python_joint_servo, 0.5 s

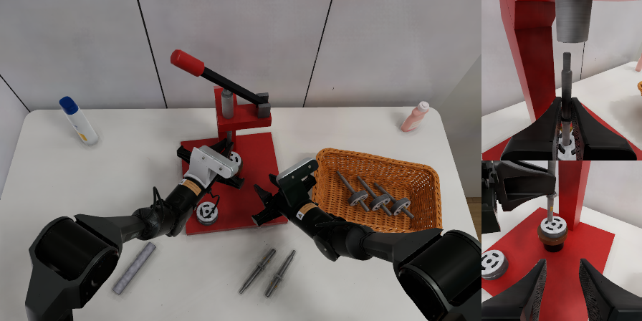R joints 30 107 -38 -4 -38 -1, 371 -62 121, 72 52 -46, 59 -81 -1, 36. L joints -34 119 -54 0 -51 0, 450 26 163, 84 -52 -17, -53 -85 0, 10. Camera 6 5 927, 47 -1 -88, -2 -100 0
right.servo_j([0.531, 1.873, -0.664, -0.072, -0.657, -0.019])
right.gripper.move(0.036)
left.servo_j([-0.588, 2.082, -0.937, 0.001, -0.882, 0.008])
left.gripper.move(0.010)

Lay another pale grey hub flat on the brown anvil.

right.gripper.move(0.035)
left.servo_j([-0.603, 2.129, -0.941, -0.017, -0.946, 0.014])
left.gripper.move(0.000)
